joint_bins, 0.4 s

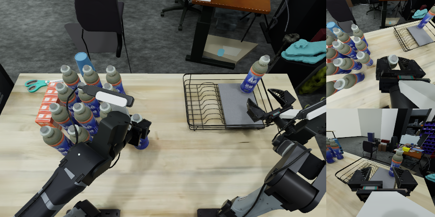R joints -43 104 51 52 -67 -7, 429 -411 215, 91 41 -1, 41 -91 9, 92. L joints -36 62 59 -33 -13 -10, 307 73 253, 77 -28 -58, -34 -94 1, 38. Camera -2 -5 848, 50 -2 -86, -1 -100 1

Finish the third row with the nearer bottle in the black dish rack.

120 166 171 132 125 137 253 149 96 106 121 123 127 0
